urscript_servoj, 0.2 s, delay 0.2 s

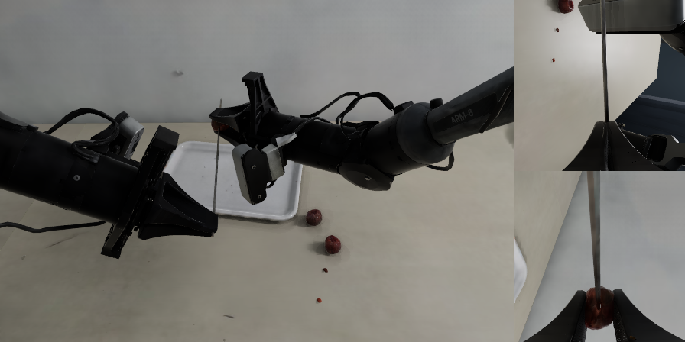R joints 16 124 -70 -41 -48 -69, 466 26 169, 58 80 -14, 0 17 99, 18. L joints -18 96 -50 -77 59 32, 268 35 177, 2 -86 -50, 3 -50 86, 1. Camera 1 -18 459, 77 -1 -63, -2 -100 -1
servoj([0.2868, 2.1694, -1.2299, -0.7217, -0.8352, -1.2001]) # right
rq_move(208) # right
servoj([-0.3150, 1.6788, -0.8731, -1.3439, 1.0276, 0.5604]) # left
rq_move(251) # left

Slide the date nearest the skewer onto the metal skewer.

servoj([0.4049, 2.0006, -0.8733, -0.5069, -0.9611, -1.4082]) # right
rq_move(212) # right
servoj([-0.3150, 1.6788, -0.8731, -1.3435, 1.0276, 0.5612]) # left
rq_move(255) # left
